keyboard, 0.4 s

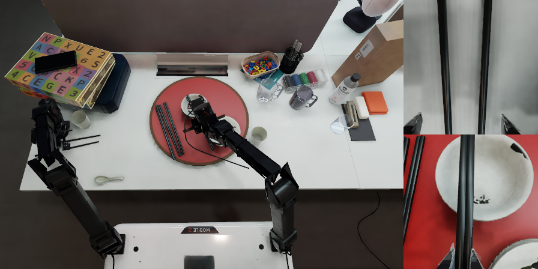R 4 905 449, -26 78 57, 91 0 41, 12. L -561 983 386, -26 96 -5, -22 0 98, 60. Camera 1024, 1 92 39, 100 -1 0

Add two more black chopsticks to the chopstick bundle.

R> a55 f7 w10 e1 x12
